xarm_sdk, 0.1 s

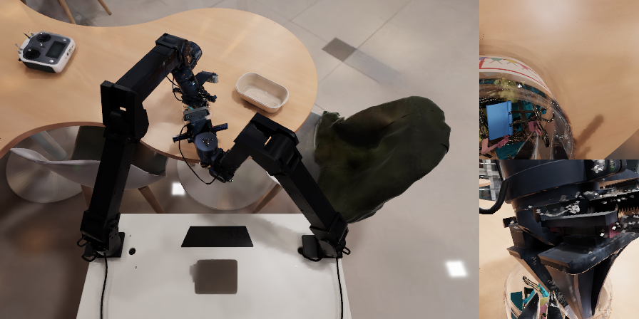R 398 89 77, 95 30 -4, 30 -96 0, 6. L 426 71 57, -14 -30 -94, -52 -79 33, 11. Camera -186 -33 826, 49 -2 -87, 0 -100 3
right.set_servo_cartesian([398.2, 89.4, 76.7, -172.9, -87.9, 10.2])
right.set_gripper_position(63)
left.set_servo_cartesian([425.7, 70.6, 57.4, 160.7, -2.6, -32.7])
left.set_gripper_position(105)

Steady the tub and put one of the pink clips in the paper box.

right.set_servo_cartesian([397.5, 87.5, 68.2, -186.8, -86.5, 24.0])
right.set_gripper_position(64)
left.set_servo_cartesian([422.8, 68.4, 51.9, 159.7, -2.5, -32.6])
left.set_gripper_position(111)
